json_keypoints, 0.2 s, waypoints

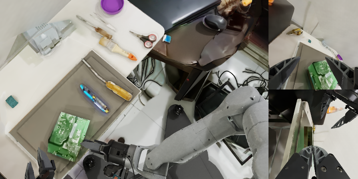R 298 163 182, 65 74 -14, 9 11 99, 2. L 308 311 233, 93 -1 -37, 23 -76 61, 74. Camera 163 42 1068, 24 -12 -96, -44 -90 0
{"right": {"points": [219.8, 73.9, 198.1, 297.2, 162.2, 170.8, 299.1, 164.5, 192.2]}, "left": {"points": [196.5, 311.9, 277.2, 318.9, 275.0, 261.6, 297.1, 346.0, 204.3]}}

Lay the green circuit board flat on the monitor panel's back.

{"right": {"points": [218.8, 73.8, 190.9, 296.3, 161.9, 163.6, 298.2, 164.1, 183.4]}, "left": {"points": [196.4, 312.2, 276.9, 318.9, 275.4, 261.3, 297.1, 346.1, 204.1]}}
